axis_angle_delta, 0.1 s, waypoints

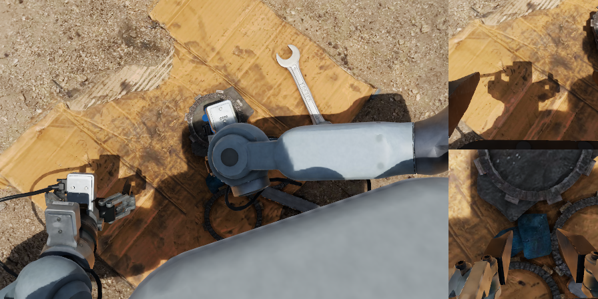R 312 -50 54, 17 0 -99, 1 -100 1, 45. L 328 184 179, 61 -21 -76, -34 -94 -1, 101. Camera 97 29 1208, 20 -7 -98, -31 -95 0

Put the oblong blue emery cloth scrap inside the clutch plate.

right position: 0.0 0.0 0.0; rotation: -0.18 -0.49 -0.85 0.1; gripper: 4.6
left position: -0.2 0.2 0.1; rotation: 0.47 0.53 -0.70 0.4; gripper: 10.1
